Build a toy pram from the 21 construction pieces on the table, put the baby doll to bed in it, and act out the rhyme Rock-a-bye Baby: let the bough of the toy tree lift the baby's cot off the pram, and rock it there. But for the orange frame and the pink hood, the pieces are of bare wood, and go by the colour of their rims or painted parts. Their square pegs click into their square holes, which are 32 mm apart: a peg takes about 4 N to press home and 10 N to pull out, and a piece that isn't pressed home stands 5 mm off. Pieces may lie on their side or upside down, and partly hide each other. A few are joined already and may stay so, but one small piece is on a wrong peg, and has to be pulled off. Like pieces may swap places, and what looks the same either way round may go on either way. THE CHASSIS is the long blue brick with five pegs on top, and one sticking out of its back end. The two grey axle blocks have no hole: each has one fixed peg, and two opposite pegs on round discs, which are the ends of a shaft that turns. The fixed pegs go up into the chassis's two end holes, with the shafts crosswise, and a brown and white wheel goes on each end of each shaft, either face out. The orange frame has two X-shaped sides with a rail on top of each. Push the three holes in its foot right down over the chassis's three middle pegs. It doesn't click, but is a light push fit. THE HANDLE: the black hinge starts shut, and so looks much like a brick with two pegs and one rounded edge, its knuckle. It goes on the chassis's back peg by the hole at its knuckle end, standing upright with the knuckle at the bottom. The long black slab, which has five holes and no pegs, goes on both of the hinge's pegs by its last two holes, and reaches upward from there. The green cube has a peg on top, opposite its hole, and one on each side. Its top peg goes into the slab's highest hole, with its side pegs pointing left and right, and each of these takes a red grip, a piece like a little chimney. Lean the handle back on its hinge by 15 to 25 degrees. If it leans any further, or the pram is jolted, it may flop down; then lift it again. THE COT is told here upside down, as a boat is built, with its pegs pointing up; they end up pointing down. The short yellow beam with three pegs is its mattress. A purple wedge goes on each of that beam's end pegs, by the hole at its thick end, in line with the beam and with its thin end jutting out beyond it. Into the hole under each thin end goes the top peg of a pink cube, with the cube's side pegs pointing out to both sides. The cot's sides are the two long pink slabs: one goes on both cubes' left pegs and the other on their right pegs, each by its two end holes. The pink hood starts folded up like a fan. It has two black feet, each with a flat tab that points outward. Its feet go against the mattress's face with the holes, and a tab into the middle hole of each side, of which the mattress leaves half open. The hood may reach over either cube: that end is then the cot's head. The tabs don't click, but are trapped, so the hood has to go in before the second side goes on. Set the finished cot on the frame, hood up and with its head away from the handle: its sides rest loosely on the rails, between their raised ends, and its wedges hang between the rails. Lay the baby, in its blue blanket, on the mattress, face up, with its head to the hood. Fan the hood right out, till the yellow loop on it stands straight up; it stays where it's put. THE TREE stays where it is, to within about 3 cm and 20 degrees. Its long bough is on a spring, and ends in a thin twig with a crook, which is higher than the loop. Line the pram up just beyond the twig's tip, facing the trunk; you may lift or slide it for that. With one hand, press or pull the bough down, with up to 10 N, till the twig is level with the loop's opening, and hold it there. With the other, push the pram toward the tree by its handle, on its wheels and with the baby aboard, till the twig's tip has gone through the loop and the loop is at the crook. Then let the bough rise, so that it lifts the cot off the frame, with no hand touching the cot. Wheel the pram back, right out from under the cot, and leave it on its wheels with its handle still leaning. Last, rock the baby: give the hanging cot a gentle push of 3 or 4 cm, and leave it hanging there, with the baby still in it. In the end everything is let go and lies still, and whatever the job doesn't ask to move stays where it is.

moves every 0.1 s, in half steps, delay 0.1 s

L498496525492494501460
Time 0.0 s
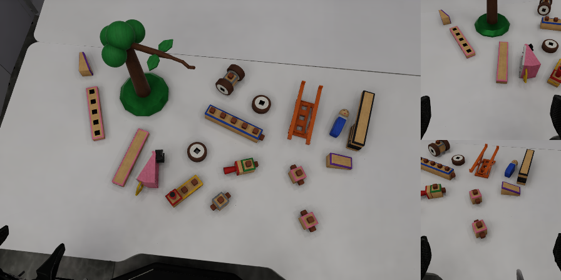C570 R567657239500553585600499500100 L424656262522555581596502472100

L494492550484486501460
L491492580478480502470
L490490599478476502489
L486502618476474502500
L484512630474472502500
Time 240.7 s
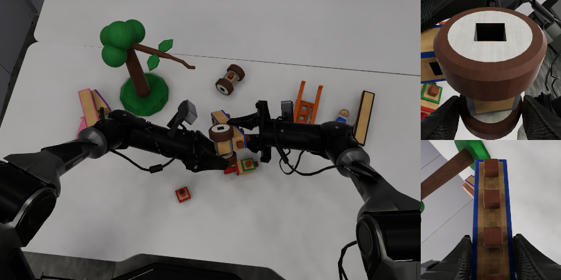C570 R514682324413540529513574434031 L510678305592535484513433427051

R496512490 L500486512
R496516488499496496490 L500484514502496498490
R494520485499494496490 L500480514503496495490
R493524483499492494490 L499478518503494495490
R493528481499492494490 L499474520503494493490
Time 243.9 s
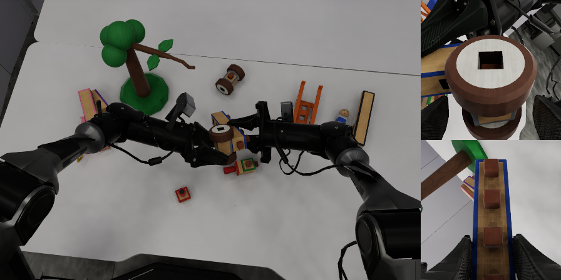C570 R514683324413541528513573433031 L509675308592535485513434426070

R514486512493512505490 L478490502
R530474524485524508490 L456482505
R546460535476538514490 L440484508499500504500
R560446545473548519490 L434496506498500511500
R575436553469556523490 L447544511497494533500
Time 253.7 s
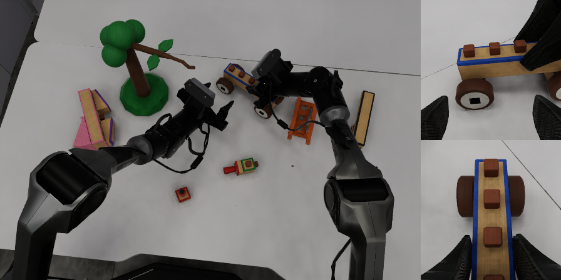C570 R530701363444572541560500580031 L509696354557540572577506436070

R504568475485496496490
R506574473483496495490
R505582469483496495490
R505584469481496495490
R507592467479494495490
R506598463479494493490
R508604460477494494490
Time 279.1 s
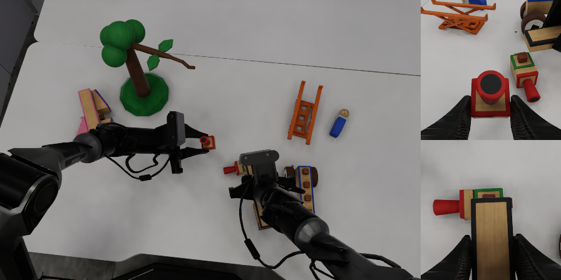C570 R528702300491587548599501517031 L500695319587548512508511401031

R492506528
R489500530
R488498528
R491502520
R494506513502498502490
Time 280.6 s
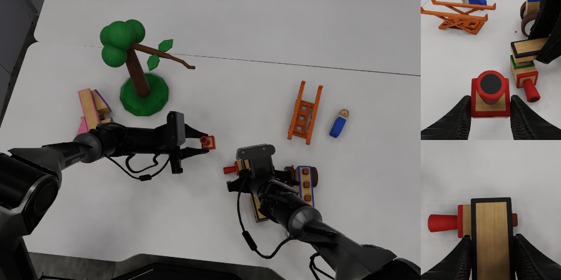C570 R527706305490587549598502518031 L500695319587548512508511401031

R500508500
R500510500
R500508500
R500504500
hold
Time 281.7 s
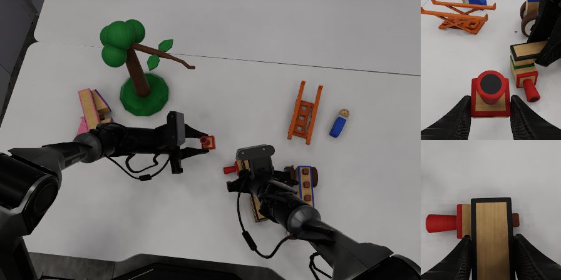C570 R527707305489587549598502518031 L500695319587548512508511401031

R514532484491502493490
R514530484491502493490
R515534479489502494490
R519538477489502492490
R520544474488502490490
R524550472486504490490
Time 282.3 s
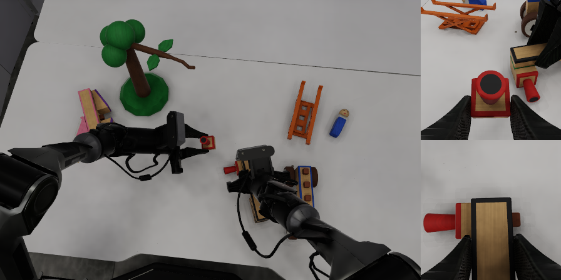C570 R527708305489587548598502518031 L500695319587548512508511401031

R525556468484504488490
R525558468484504488490
R529562463482504487490
R530568461480504487490
R533574456477504485490
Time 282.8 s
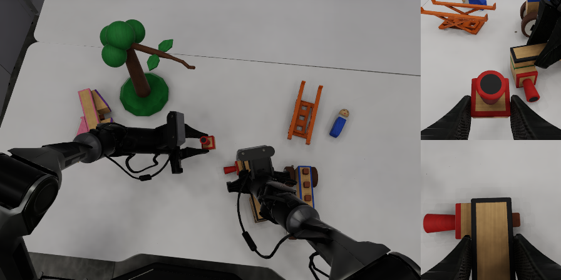C570 R527708305489586549598502518031 L500695319587548512508511401031

R535578454477504483490
R537578454477504483490
R533576452481504485490
R500500500500500500490
R500500500
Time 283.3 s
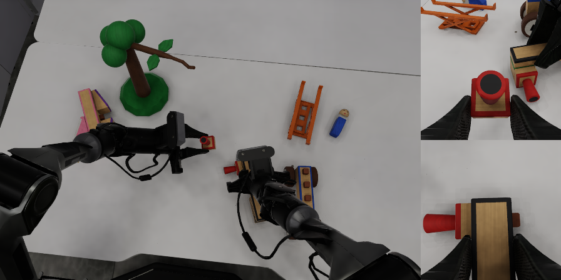C570 R527708305490586550598502518031 L500695319587548512508511401031

R507516491495500497490
R507518491495502497490
R507518491495500497490
R506518489493500497490
R506518489493500497490
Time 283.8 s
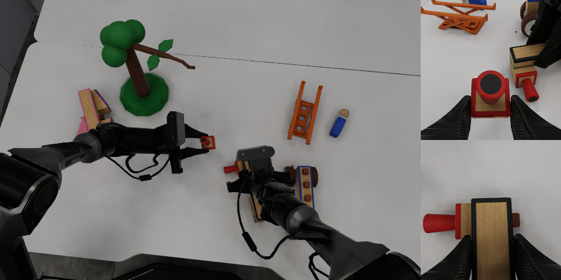C570 R527708305489586550598502518031 L500695319587548512508511401031

R506506489495502497490 L493480495487496494490
R509496491495502497490 L488460488474490490490
R507480491495500497490 L482436477459486484490
R505462491499498496490 L479418471452486481490
R502436500511482492490 L474410462446486478490
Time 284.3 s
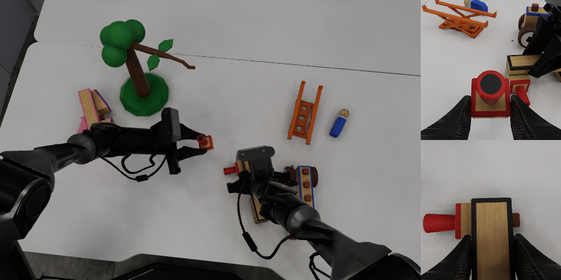C570 R527708304489587548598502518031 L498690317589545511514496401031

R497414509522466488490 L471408456440486479490
R491400508534450482490 L470416452440486481490
R488396504541440479490 L474424450443488485490
R484396499545436477490 L489458455458494491490
R481396495549434474490 L504486459473498494490
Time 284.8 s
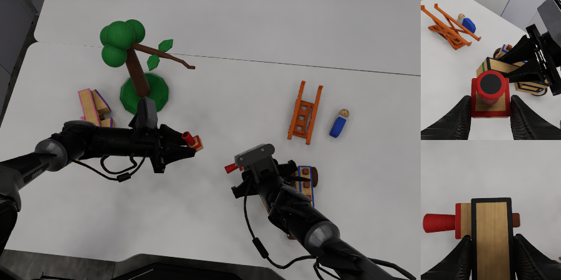C570 R527692305483579559590487542031 L492674310593537505522456413031

R482400489550434472490 L508500474488502498490
R485406484550436470490 L508498485
R488416478549438466490 L505492493
R491424471543440463490 L503492495
R495448479530460475490 L503492495
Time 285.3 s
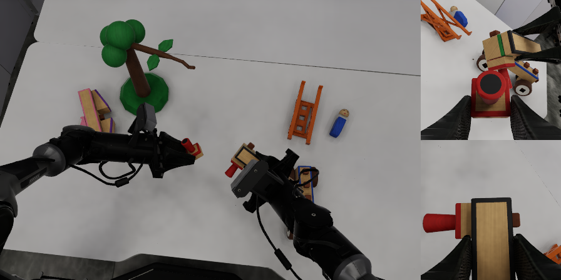C570 R524674302468564570557454568031 L493675306593536503522448417031

R496468490516480487490 L504492497
R500484498507494495490 L504492497
R502488502 L502494500
R502488502 L500496500
R500486502
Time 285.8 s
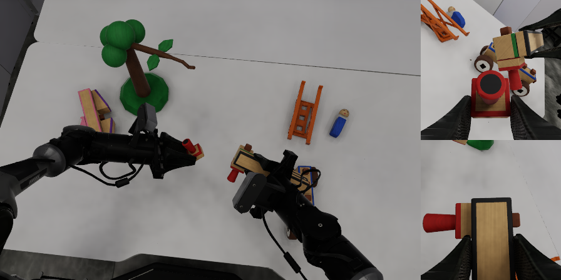C570 R524670300464560571544444570031 L493674305593536502521448417031

R500488502
R500492502
R500496502
hold
hold
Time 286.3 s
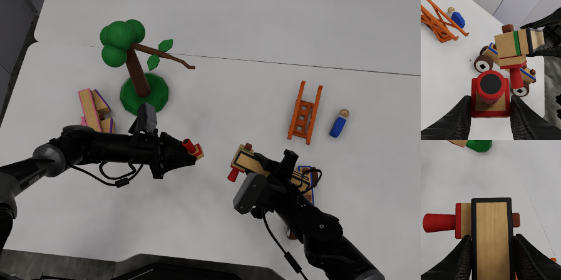C570 R524669300464560572543443570031 L493674305593536502521448417031

hold
R502494498507490493490 L493492507502498500490
R505490493516480485490 L486484514502496498490
R508488485523470476490 L493496509
R507494479526464472490 L502510500
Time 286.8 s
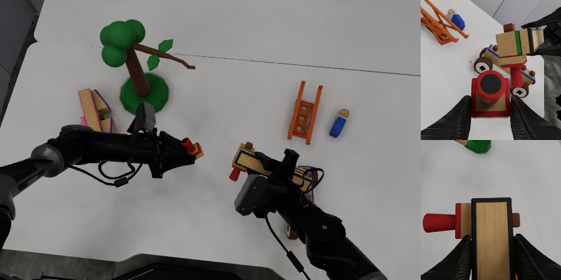C570 R524667300463558573537438569031 L492673306594535503522448417031

R505500469529458467490 L506512497
R503502465533452464490 L506512497
R496504460534446460490 L502512500
R489506457534442460490 L500514500
R474514466528440461490 L500514500
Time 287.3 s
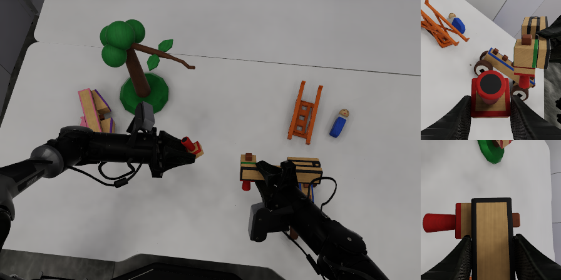C570 R526667294455554571498420560031 L493672306594533504522448417031

R462520476524438462490 L500514500
R439530500513444470490 L500512500
R425538522504452477490 L498510502
R419540537498464488490 L498508502
R419540537495472493490 L500504500
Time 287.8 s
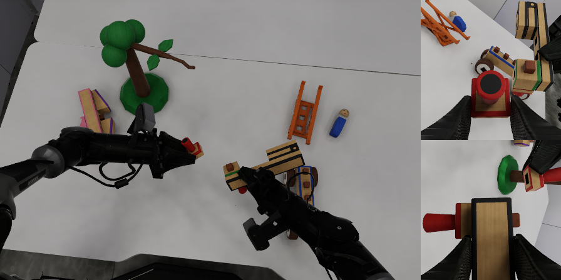C570 R518671294444557560461418542031 L493673306594534504522448417031

R428538532493480497490
R436538529492484499490
R458526515494490499490
R474516504496492501490
R487506496496494503490
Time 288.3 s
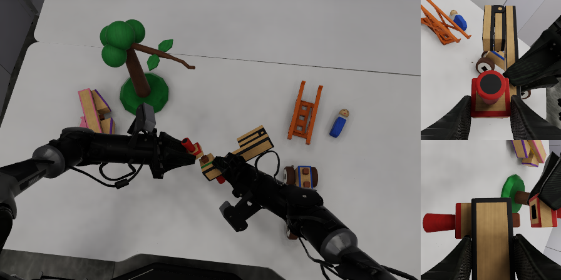C570 R506678300440561552454421540031 L493674306594535504522448417031

R491506495
R491504495
R491504495
R493504497
R495502497
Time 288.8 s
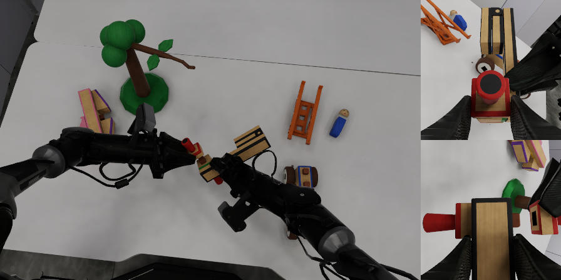C570 R505679300439561550453421540031 L493674306594535504522448417031

hold
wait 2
L502504498
L505508495500502502490
L505510493
L507514493
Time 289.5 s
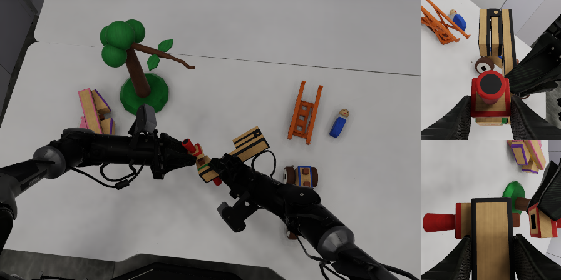C570 R505679300438561550454421540031 L493674305594535504522448417031

L507516493
L507516493
L504510497
L502506500
L500504500
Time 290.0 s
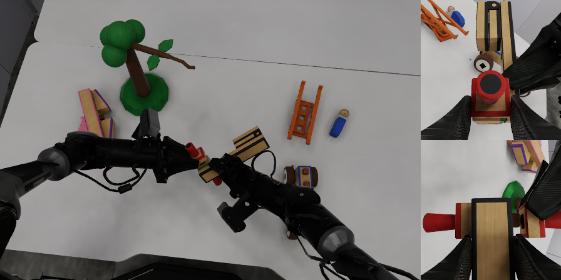C570 R505679300438561550454421540031 L494676304594535503522449417031

L500504500
L500504500
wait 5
L500502500500500502490
L502506500
L504508497
L503508495
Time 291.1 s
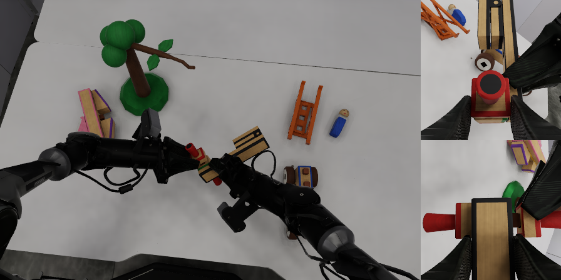C570 R505679300438561550454421540031 L495677304593536503522449417031

R498494502 L503510493498502502490
R494488503502500502490 L503512493
R492484503505500503490 L503514491496502503490
R493478505505500505490 L502516489
R491474506505500507490 L502520488497502505490
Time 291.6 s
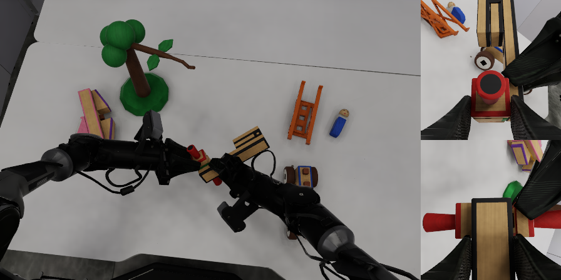C570 R505679300438561550454421540031 L495678304593536503522449417031

R487470506505500507490 L503526483495504507490
R487468506505500507490 L503526483495504507490
R485464506508498509490 L503528479495506507490
R483458509508498511490 L502530477495506507490
R479452509510498513490 L502534477495506507490
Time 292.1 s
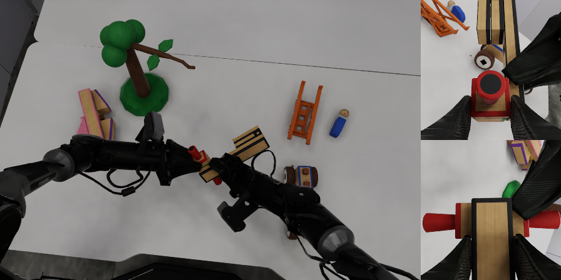C570 R505679300438561550453421540031 L496679303593536503523448417031

R477448510508498515490 L502536475493506509490
R475444510508498515490 L501540471493508509490
R473438510509498517490 L503544467494508511490
R473436510509498519490 L503544467494508511490
R470432513511498518490 L503546465492510511490
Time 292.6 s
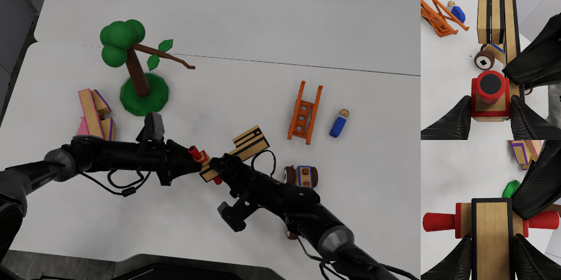C570 R505679300439561550453421539031 L496679303593536503523448418031

R468426513511498520490 L502548463492510513490
R464420514512496522490 L502552461492510513490
R462414514514496524490 L501554457490512516490
R460410517514496526490 L503556457490512516490
R500500500500500500490 L500500500500500500490
L500500500
R496492503 L499508494
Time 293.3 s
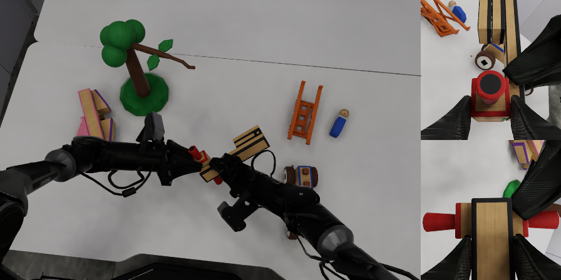C570 R505679300439561550452421539031 L496679303593536503523448418031

R496490503 L499510494
R496490503 L499510494498502502520
R496490503 L499510494498502502520
R496490503 L499508494498502502513
R498492500 L499504494
R498492500 L499502494
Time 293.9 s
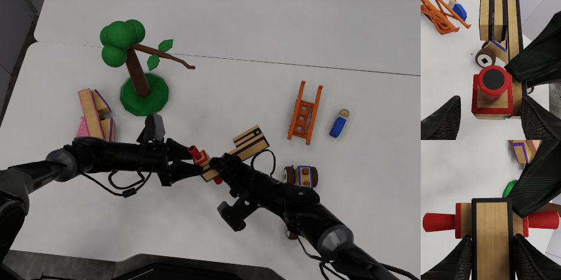C570 R505679300439561550453421539031 L496680303593536503523447418049

R498494500 L499502496
R498494500 L499502496
R498494500 L477494496
R498494500 L455486497
R498494502 L440478504502498502500
L437468510504494501500
R502506500 L444454543518480501500
R504510497 L449448571531468503500
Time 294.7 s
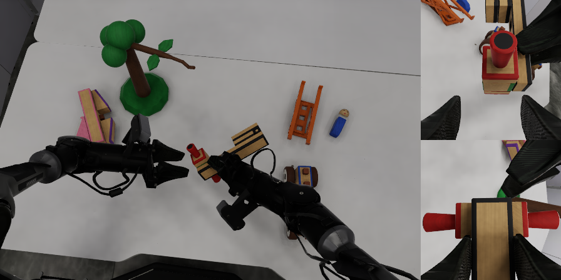C570 R504677301438560551454420538031 L487680303592539504525449418049

R504510497 L443440600542454509500
R504508497 L434436622549442514500
R500506512494512503490 L417428627549434516500
R499504529489524510490 L402422623548432519500
R495504543482538517490 L384418608542430522500
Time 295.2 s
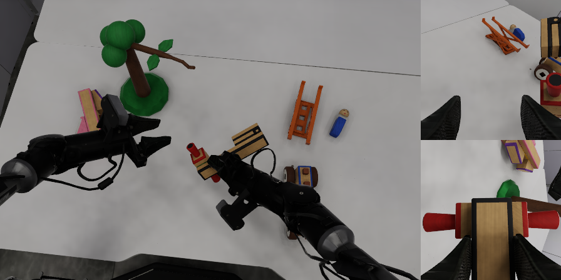C570 R504677301438559552456420540031 L475671321581542541554476419049

R494502554479546522490 L371416596536428523500
R493506556474554524490 L358416571528426522500
R493510556470560527490 L347418555524424521500
R492518550464564530490 L340424526513426520500
R491524544461566533490 L337432504507426519500
